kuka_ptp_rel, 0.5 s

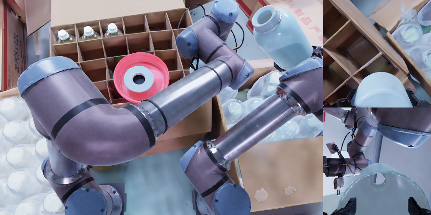R joints 33 -30 62 21 -59 -124, 494 -473 643, 15 71 68, -14 -67 73, 85. L joints 39 -67 85 -107 -89 -195, 504 -183 516, -1 5 -100, -58 -82 -3, 82. Camera 36 -1 1291, 36 -2 -93, -3 -100 1

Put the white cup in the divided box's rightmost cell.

R: GRIP(87.6)
L: PTP_REL {A1 0.24, A2 3.48, A3 3.33, A4 -6.82, A5 0.01, A6 0.24}
L: GRIP(65.2)
